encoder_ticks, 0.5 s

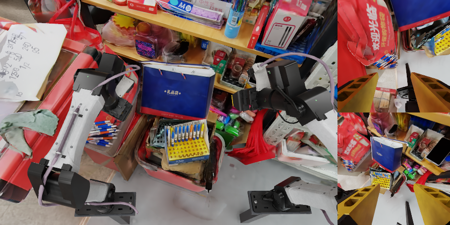R joints 27 68 76 -57 -2 11, 276 -162 283, 57 33 -75, 33 -93 -16, 67. L joints -14 78 82 -79 -7 16, 267 265 232, 28 6 -96, -46 -87 -19, 62. Camera -158 87 959, 49 0 -87, -1 -100 0
2352,2820,2909,1400,2025,2177,67,1889,2937,2986,1149,1973,2233,62

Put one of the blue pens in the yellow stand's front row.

2564,2777,2504,2060,1934,2128,24,1931,2956,2801,1262,1927,2802,12
